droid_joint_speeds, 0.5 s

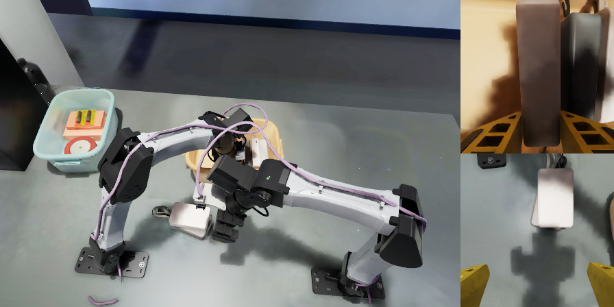R joints 72 94 85 -57 -7 -13, 102 34 177, 1 42 -91, 100 -6 -1, 93. L joints -45 117 94 -48 -4 -51, 341 16 84, 29 -18 -94, 8 -97 22, 31. Camera -177 5 863, 57 2 -82, 8 -100 3

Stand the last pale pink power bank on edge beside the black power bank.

[-0.01, 0.00, 0.01, 0.00, -0.01, 0.00, 0.02, -0.01, -0.05, 0.02, -0.07, 0.00, -0.01, 0.51]
